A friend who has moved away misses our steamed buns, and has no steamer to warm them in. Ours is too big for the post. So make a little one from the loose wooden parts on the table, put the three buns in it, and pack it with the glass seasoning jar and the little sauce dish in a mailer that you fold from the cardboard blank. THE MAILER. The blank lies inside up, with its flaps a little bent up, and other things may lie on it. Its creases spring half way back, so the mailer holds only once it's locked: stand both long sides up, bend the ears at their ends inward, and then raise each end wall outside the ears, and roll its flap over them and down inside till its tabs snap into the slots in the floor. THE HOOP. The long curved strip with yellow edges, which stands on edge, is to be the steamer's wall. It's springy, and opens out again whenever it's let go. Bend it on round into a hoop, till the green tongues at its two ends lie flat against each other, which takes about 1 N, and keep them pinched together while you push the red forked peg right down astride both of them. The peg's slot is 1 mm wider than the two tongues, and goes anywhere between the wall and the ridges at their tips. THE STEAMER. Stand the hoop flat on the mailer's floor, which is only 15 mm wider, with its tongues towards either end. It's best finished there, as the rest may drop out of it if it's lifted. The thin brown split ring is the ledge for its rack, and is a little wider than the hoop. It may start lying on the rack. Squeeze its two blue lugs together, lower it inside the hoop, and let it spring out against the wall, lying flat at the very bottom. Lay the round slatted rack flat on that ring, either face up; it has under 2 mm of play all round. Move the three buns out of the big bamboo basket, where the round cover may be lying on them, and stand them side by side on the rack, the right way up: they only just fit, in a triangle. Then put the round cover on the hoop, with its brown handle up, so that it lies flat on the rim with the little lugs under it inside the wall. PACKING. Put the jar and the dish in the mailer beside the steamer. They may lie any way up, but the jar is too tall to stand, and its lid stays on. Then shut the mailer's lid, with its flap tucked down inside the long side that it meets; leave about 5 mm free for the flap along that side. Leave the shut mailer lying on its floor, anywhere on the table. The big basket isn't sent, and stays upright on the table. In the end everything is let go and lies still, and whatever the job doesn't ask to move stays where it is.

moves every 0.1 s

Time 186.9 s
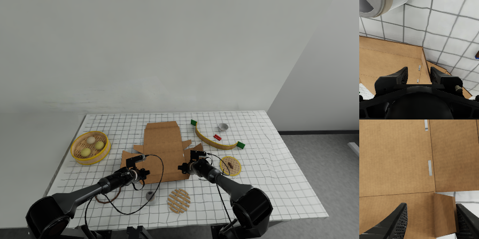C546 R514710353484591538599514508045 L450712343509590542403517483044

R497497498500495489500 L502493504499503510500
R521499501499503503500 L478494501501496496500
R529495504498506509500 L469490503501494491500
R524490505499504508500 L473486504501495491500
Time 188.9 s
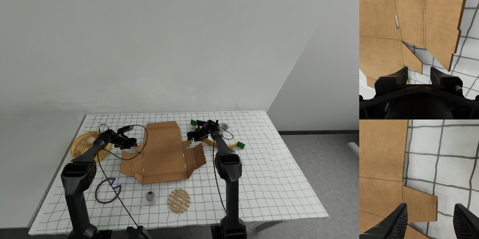C546 R522715408458588523590538521045 L429716393538587533409541496044

R497501499 L499497503
R497499499 L499495502
R498499499 L498495502
R498499498 L498496501
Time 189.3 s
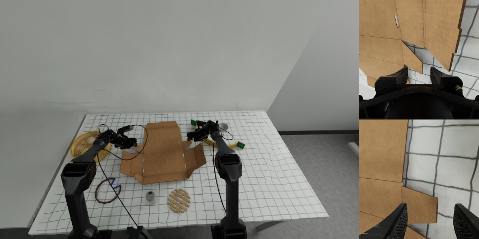C546 R522715408457588523590538521045 L429716394538586533409542496044

R498498499 L499496501
R498498499 L499497501
R499497500 L500497501
R499497500 L500497500
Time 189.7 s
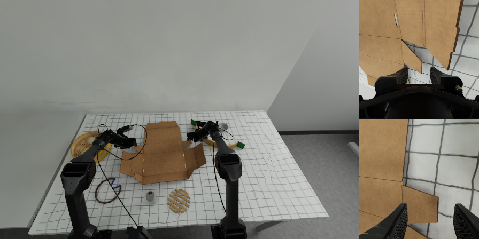C546 R522716408457587523590539521045 L428716394539586534410543496044

R499497500 L500497500
R499498500 L500498500
hold
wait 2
R496508500 L504507501
